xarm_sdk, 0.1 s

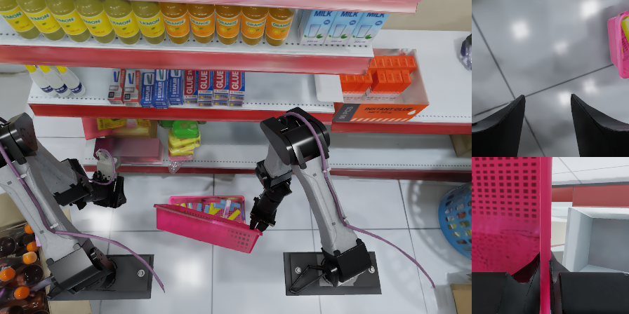R 102 -92 230, -59 39 -71, -47 -88 -9, 5. L 237 351 174, 33 -29 -90, -27 -94 20, 48. Camera 9 -3 1184, 35 -5 -94, -2 -100 4
right.set_servo_cartesian([102.2, -92.0, 230.4, -172.7, 44.1, -23.2])
right.set_gripper_position(47)
left.set_servo_cartesian([237.2, 351.4, 174.2, 167.5, -22.9, -11.1])
left.set_gripper_position(473)

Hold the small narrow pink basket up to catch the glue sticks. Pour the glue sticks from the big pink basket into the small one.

right.set_servo_cartesian([113.3, -100.4, 250.3, -173.0, 35.6, -34.3])
right.set_gripper_position(0)
left.set_servo_cartesian([237.2, 351.3, 174.2, 167.4, -23.0, -11.1])
left.set_gripper_position(475)
